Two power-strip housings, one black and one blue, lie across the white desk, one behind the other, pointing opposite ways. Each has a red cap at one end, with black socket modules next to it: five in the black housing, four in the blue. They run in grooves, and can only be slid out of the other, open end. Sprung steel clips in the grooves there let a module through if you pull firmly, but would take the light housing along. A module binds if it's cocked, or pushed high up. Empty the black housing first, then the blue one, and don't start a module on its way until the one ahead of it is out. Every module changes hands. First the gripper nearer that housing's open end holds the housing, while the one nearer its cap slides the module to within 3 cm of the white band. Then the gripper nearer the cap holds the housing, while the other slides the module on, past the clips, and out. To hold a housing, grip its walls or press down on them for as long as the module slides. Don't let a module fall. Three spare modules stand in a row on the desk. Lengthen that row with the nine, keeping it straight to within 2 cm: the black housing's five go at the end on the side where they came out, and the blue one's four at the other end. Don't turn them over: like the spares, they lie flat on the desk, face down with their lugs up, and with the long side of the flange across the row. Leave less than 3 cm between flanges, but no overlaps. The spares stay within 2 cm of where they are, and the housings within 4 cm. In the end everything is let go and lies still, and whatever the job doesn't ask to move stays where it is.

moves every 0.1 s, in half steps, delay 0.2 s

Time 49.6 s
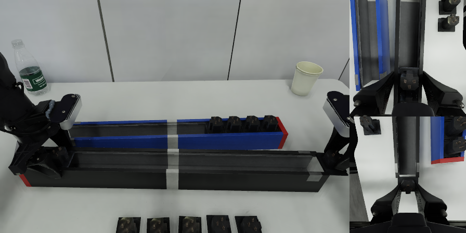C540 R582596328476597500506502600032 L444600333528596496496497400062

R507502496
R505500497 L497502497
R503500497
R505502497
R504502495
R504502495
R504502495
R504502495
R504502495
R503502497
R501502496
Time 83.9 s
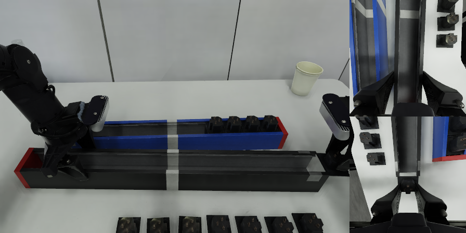C540 R583596328483599500506501600032 L457600332528596496497497400062

R505502497
hold
hold
hold
R499500496
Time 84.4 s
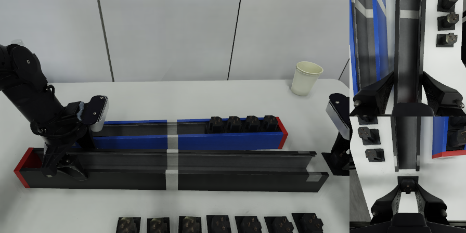C540 R585596328483599500506501600032 L457600332528596496496497400062

hold
hold
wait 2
R500502479 L501500498500498500521
R500502461 L501500498500498500521
R496512418 L501500498500498500514
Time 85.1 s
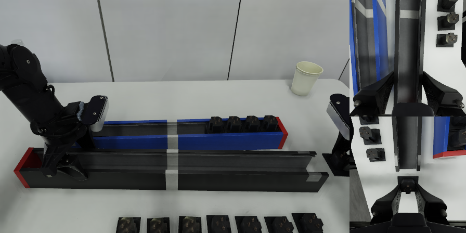C540 R585596327483599499506502600032 L457600332528596496496497400065

R493516390
R483528381504498499490 L500494500
R477538388 L499488502
R473542426504496499490 L501474502
R473542463506498500490 L502462501500496500500
